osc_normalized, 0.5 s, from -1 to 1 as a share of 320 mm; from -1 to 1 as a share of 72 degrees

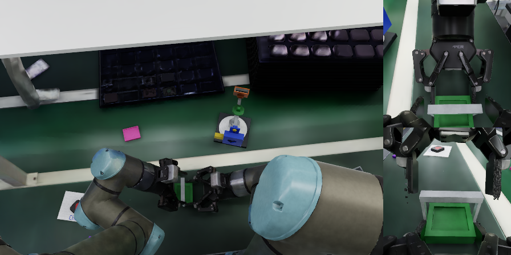R 320 -17 17, 8 81 -59, 100 -9 1, 67. L 322 -1 70, -5 -59 -81, -100 9 0, 86. Camera 72 2 1024, 43 -5 -90, -11 -99 0

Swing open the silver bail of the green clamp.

[0.000, 0.000, 0.000, 0.000, 0.000, 0.000, -0.33, 0.002, -0.007, -0.006, 0.000, 0.000, 0.000, -0.96]
